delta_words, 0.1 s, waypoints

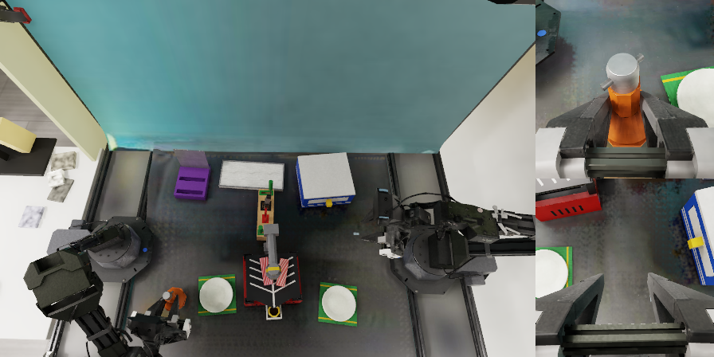R 261 820 254, -57 82 7, 13 1 99, 39. L -263 959 96, 12 44 89, 99 -1 -13, 23. Camera 1034, 1 90 44, 100 -1 0

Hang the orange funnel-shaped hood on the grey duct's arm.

R right 1 down 1 near 1 tipaway 0 open 1 L right 70 up 60 near 30 tipnear 12 cw 10 tipright 4 close 23
